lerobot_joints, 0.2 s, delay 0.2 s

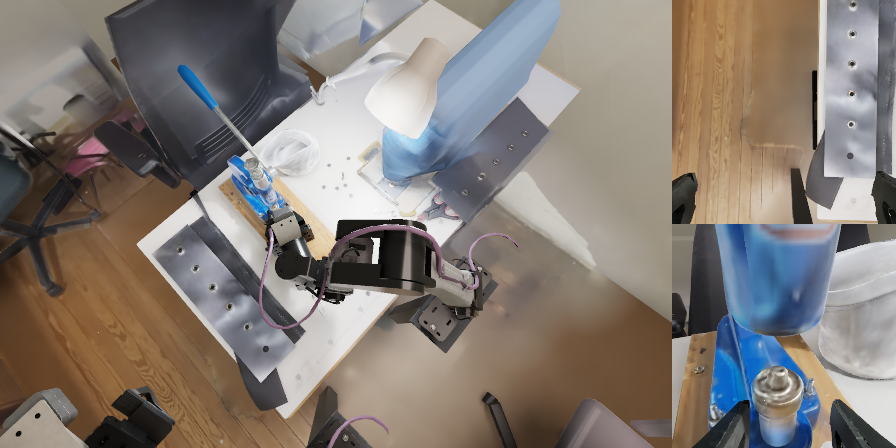R joints 36 129 44 71 57 9, 430 -96 72, 92 -38 -13, -38 -92 3, 39. L joints 13 74 91 -78 6 11, 278 277 313, 49 1 -87, 1 -100 -1, 90. Camera 155 1 762, 22 -23 -95, -73 -68 0
{"right_j1.pos": 35.7, "right_j2.pos": 128.7, "right_j3.pos": 44.2, "right_j4.pos": 71.1, "right_j5.pos": 57.5, "right_j6.pos": 9.5, "right_grip.pos": 44, "left_j1.pos": 13.0, "left_j2.pos": 74.3, "left_j3.pos": 90.7, "left_j4.pos": -78.0, "left_j5.pos": 5.6, "left_j6.pos": 11.3, "left_grip.pos": 100}

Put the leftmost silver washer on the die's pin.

{"right_j1.pos": 36.8, "right_j2.pos": 108.1, "right_j3.pos": 29.4, "right_j4.pos": 54.8, "right_j5.pos": 43.1, "right_j6.pos": 15.3, "right_grip.pos": 28, "left_j1.pos": 13.0, "left_j2.pos": 74.3, "left_j3.pos": 90.7, "left_j4.pos": -78.0, "left_j5.pos": 5.6, "left_j6.pos": 11.3, "left_grip.pos": 100}
